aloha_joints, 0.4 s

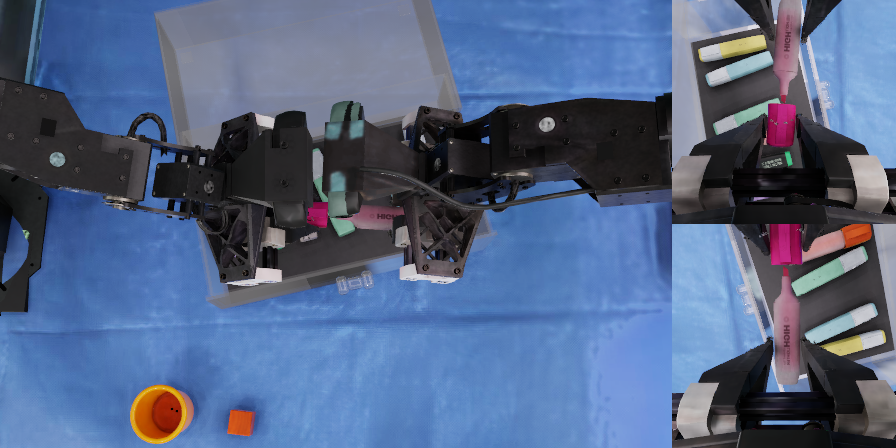R joints -2 7 19 1 46 1, -2 -38 140, -1 34 -94, 100 -3 -2, 24. L joints -2 -6 39 10 18 -11, 0 53 139, 5 -62 -79, -100 -4 -3, 25. Camera -166 1 782, 23 3 -97, 1 -100 -3
[-0.029, -0.105, 0.677, 0.172, 0.317, -0.199, 0.36, -0.028, 0.118, 0.333, 0.024, 0.801, 0.011, 0.35]

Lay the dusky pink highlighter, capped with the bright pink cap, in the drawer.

[-0.028, -0.096, 0.666, 0.172, 0.316, -0.199, 0.00, -0.027, 0.127, 0.321, 0.022, 0.805, 0.011, 0.00]
